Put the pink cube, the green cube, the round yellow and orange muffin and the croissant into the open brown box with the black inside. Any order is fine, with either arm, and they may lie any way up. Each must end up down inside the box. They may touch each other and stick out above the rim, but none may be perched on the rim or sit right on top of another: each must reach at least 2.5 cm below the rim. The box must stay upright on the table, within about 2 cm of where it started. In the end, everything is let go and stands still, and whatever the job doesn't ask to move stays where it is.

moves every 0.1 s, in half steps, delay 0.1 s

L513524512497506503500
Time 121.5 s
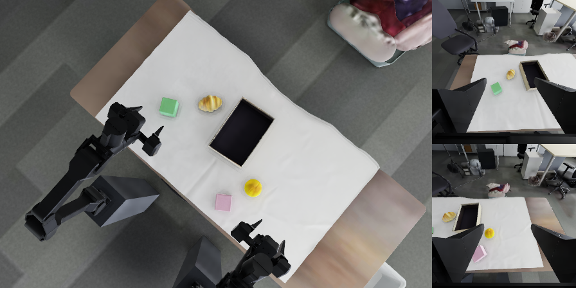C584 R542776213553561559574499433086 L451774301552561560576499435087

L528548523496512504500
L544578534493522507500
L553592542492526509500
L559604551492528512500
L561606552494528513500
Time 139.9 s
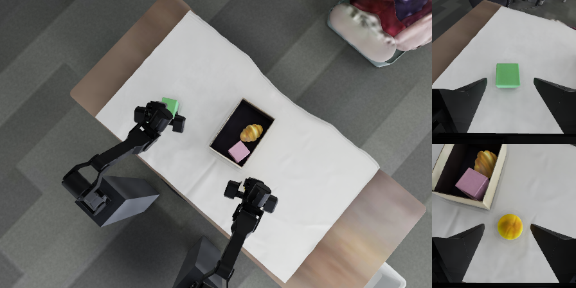C584 R535842242514587548596500471084 L451840321513576564598499481086

R503500479503490500500
R501500493
hold
hold
hold
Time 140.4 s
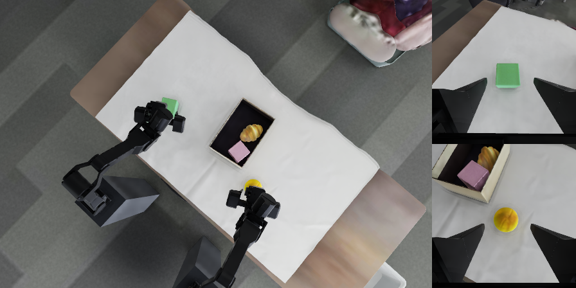C584 R536842239512586550597501474084 L451840321513576564598499481086

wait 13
L500512506
L499524513496500502500
L504538520493500502500
L504546525493500502500
L506546527
L506544524
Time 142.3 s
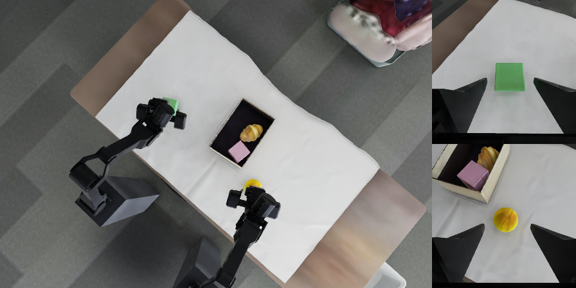C584 R536842239512586550597501474084 L451849326512579561598500481086

L505536518
L504528514
L503514508500502500460
L502504504500502500460
L501500501500500500460
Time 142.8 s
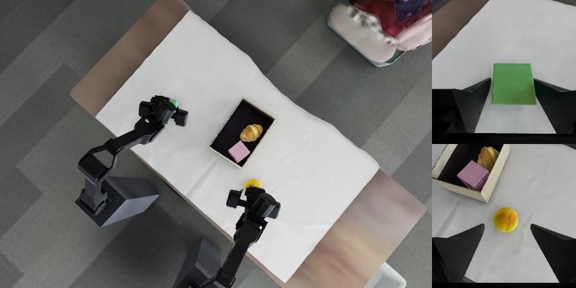C584 R536842239512586550597501474084 L452855329512579561598500480050

L500500500500500500460
L501500499500500500460
L501502499500500500460
L500500500500500500460
hold
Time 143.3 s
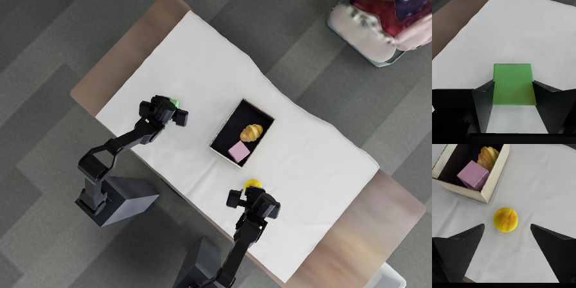C584 R536842239512586550597501474084 L452855329512579561598500480047

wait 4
L503480500
L503458500
L527430500499506499490
L548416497497514500490
L590430489497528500490
L617452487499538501490
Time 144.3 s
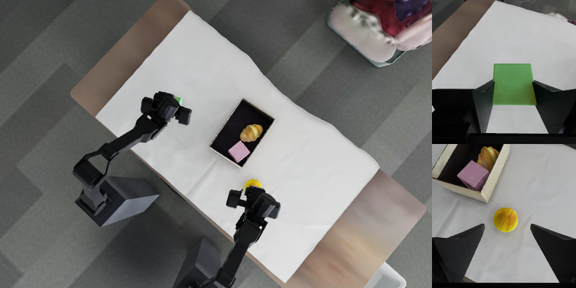C584 R536842239512586550597501474084 L462840328517580558596500472047

L632470484499542501490
L635474484500544500490
L636478483503544500490
L636482483504544498490
L636484483505544497490
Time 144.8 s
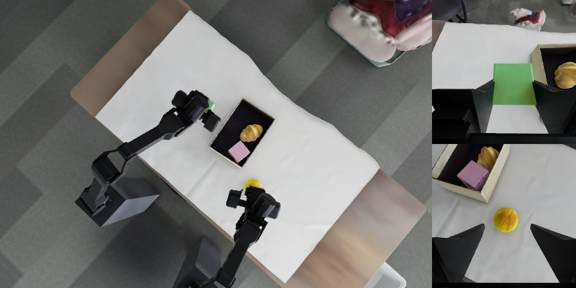C584 R536842239512586550597501474084 L496835324537579548579500438047

L636486483505544494490
L628492483505542494490
L622492484505540494490
L596494486505530494490
L570496491503522494490
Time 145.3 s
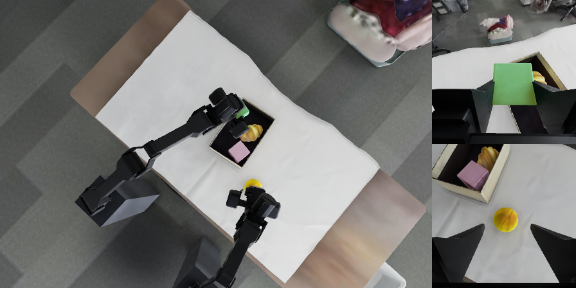C584 R536842239512586550597501474084 L527834319556575535553500415047

L535498497501512496490
L510498501
hold
hold
L501496501
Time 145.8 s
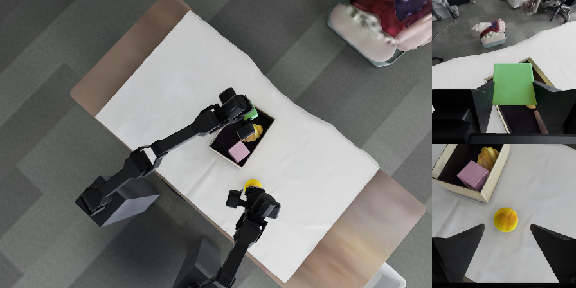C584 R536842239512586550597501474084 L531834319559574532549500413047

hold
hold
hold
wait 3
L499512501499500501490
L497526500
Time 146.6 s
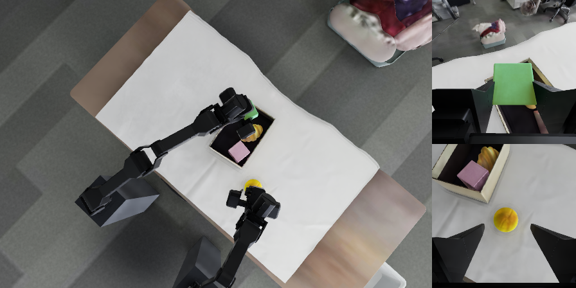C584 R536842239512586550597501474084 L531834319559574532549500413047

L499544501499500504490
L500558500497500506490
L500556500497498506490
L501552499
L500542500497500503490
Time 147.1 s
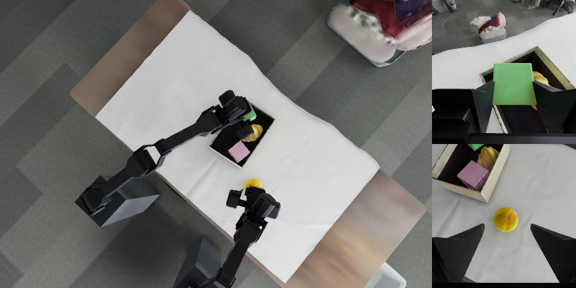C584 R536842239512586550597501474084 L530847319555577531549500413047

L500534500
L501518499
L501506499
hold
hold
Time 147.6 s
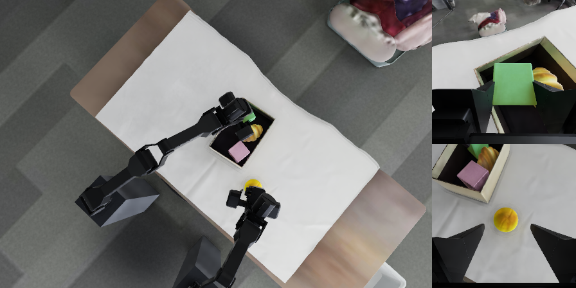C584 R536842239512586550597501474084 L530851319555578531549500413047

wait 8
L500498500501500501521
L500496500500500500521
L499498501500500500520
hold
hold
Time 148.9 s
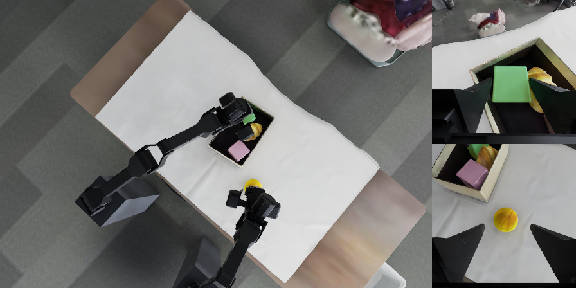C584 R536842239512586550597501474084 L531851319555578530549500413066

hold
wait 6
L500476500501500499506
L500454500503500497506
L473434497503494497509
L450424493501492496505
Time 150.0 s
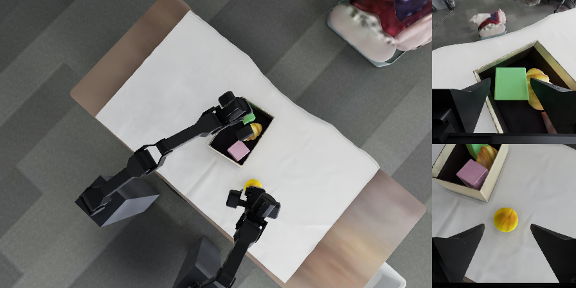C584 R536842239512586550597501474084 L528844319555577532549500413074

L413438489500486500506
L389452486497482503500
L374460481499480501500
L371458479499480499500
L368460476501480499505
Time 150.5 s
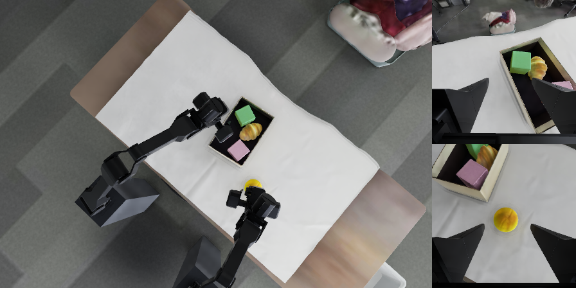C584 R536842239512586550597501474084 L501831316549578539562500422079

L370460474503480497505
L374462476504480496505
L380466475504482496500
L403472480504486496500
L423478482504488496500
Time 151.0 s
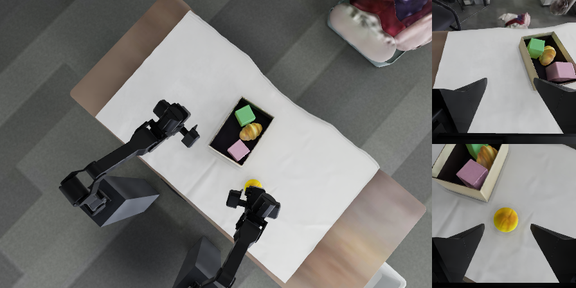C584 R536842239512586550597501474084 L470822310543576548574500433085

L460486491503494497500
L490492496
L503494500
L503496500
L503496500
L503496500
L503496500
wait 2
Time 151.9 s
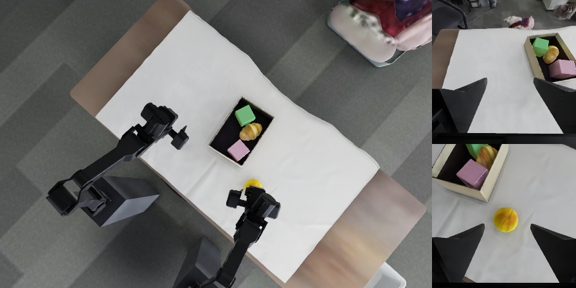C584 R536842239512586550597501474084 L465820309543575551576500435085

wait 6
R500512506
R502524510
R502540515
R502552518501500499500
R505554518
R507548517
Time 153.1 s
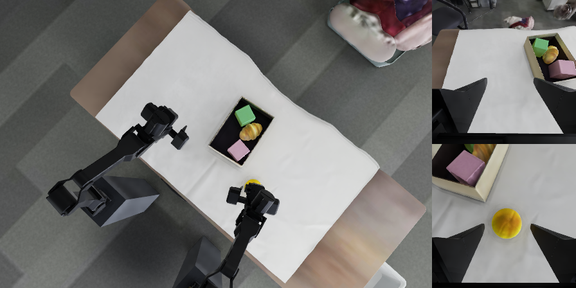C584 R536852243513585550597501475084 L465820309543575551576500435085

R505536515
R502528513
R502516507500500500460
R501506501500500500460
R500500500500500500460
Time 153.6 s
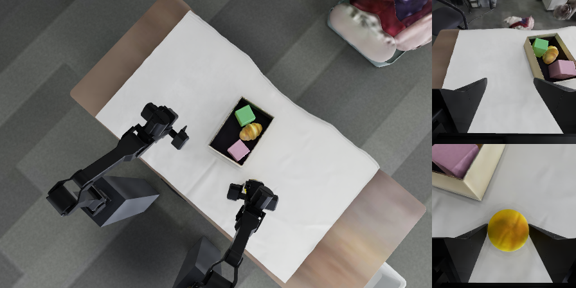C584 R537858245513586550597501475057 L465820309543575551576500435085

R500500500500500500460
R500500500500500500460
R500500500500500500460
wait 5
R500478500
R499454501
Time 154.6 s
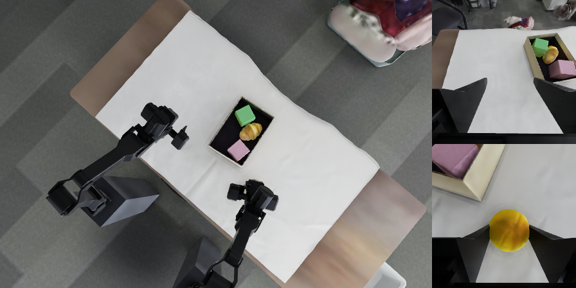C584 R537857245513586550597501475056 L465820309543575551576500435085

R495420514499496501490
R490400526497492500490
R470414567499482499490
R453440603500472500490
R442468625501464499490
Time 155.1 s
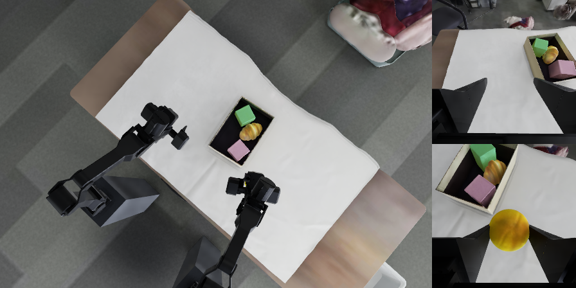C584 R532838258507586551599501485056 L465820309543575551576500435085

R437486627503462500490
R439496628507462498490
R436498628510462501490
R445498609510466501490
R455498589510472501490
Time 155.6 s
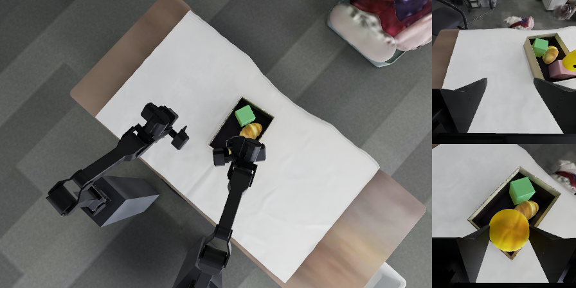C584 R517837289489583555598501518056 L465820309543575551576500435085

R469500561506480500490
R478500542504486501490
R490500520501494501490
R497502506
hold
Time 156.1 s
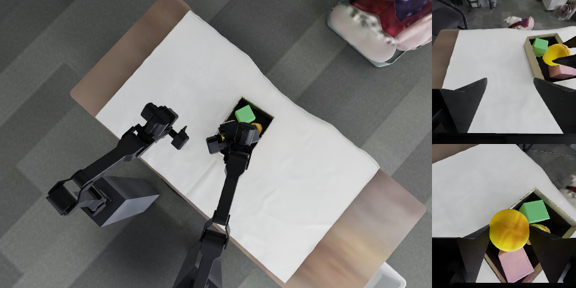C584 R512838298483581556596501528056 L465820309543575551576500435085

hold
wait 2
R501510501
R501520501
R503538500496500499490
R501548501494502497490
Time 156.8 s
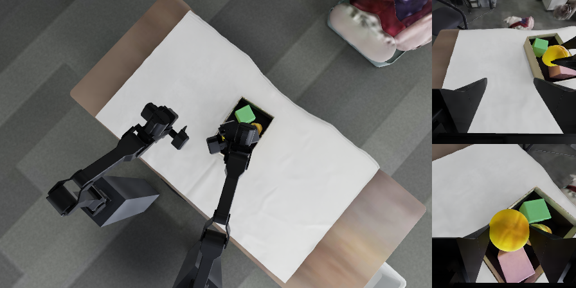C584 R513841299483581556596501528056 L465820309543575551576500435085

R503558500493502499490
R500560500493500499490
R499554499493500499490
R500544500
R500532503497500497490
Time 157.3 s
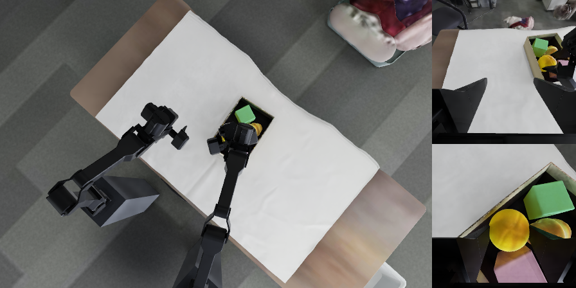C584 R513854298485585551596501527056 L465820309543575551576500435085

R500528500
R500516500
R500508500
hold
hold
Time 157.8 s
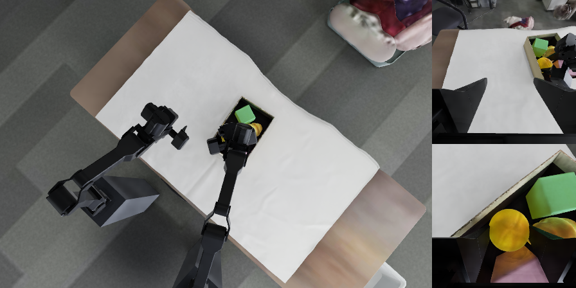C584 R513858298485585551596501527056 L465820309543575551576500435085

hold
R499500499499500501519
R499498499499500501519
R500496500500500500520
hold
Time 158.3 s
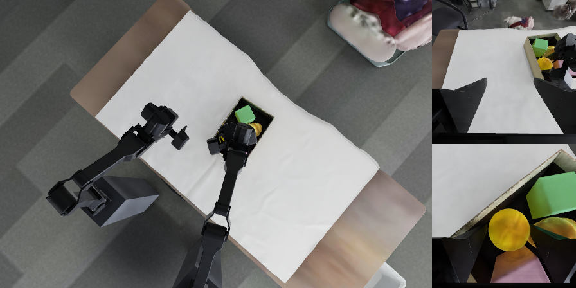C584 R513858298485585550596501527077 L465820309543575551576500435085

R500476500
R500458500504500501500
R500424492504502501510
R496406483504504501510
R490408445499516501507
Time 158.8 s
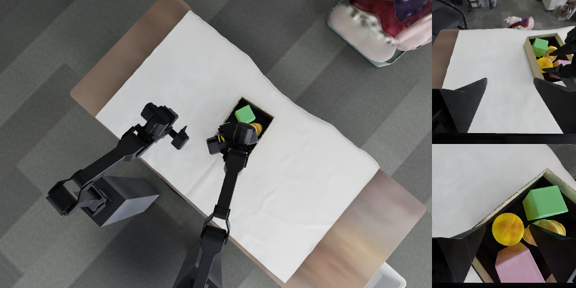C584 R513845297485584552597501526087 L465820309543575551576500435085

R483420412492526500500
R481440405493528502500
R481446416497524503500
R487460437500518503500
R490472454501512501500
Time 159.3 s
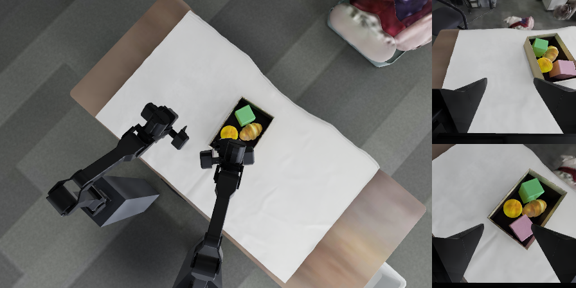C584 R509828277495586551600502506087 L465820309543575551576500435085

R496488478501506501500
R498494493
hold
hold
hold
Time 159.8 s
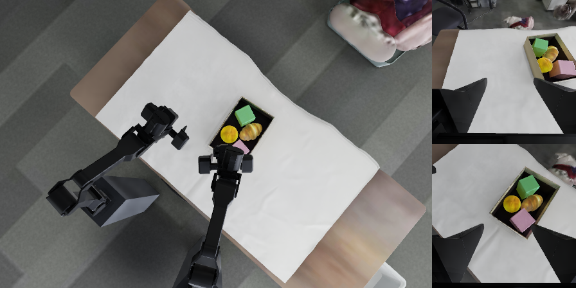C584 R508826274496585552600502503087 L465820309543575551576500435085

hold
hold
hold
hold
hold
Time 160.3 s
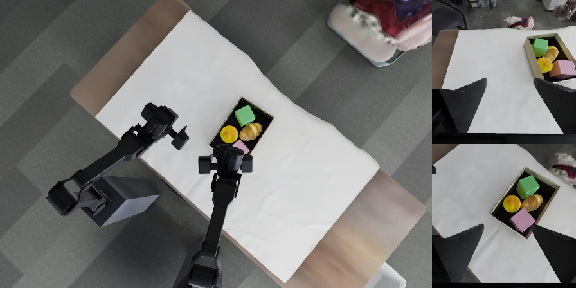C584 R508826274496585552600502503087 L465820309543575551576500435085

hold
hold
hold
hold
hold
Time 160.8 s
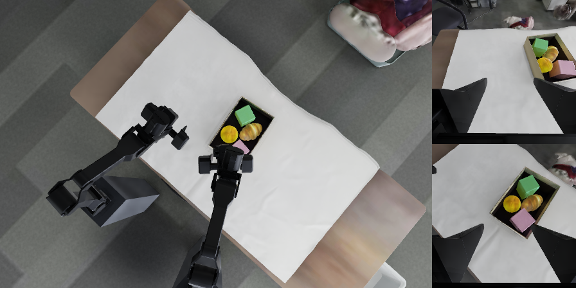C584 R508826274496585552600502503087 L465820309543575551576500435085

done
